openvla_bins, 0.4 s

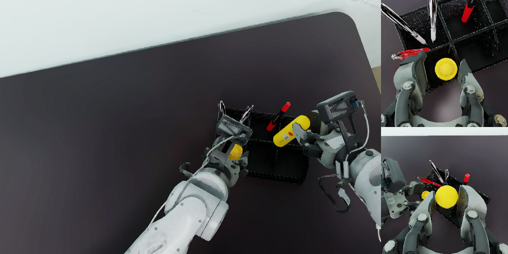R 221 -5 940, -52 -50 69, 85 -36 38, 31. L 100 53 1081, 36 -41 84, 87 47 -14, 42. Camera 1164, 0 -28 -96

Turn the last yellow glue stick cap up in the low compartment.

128 128 128 128 128 128 0 128 128 128 128 128 128 0
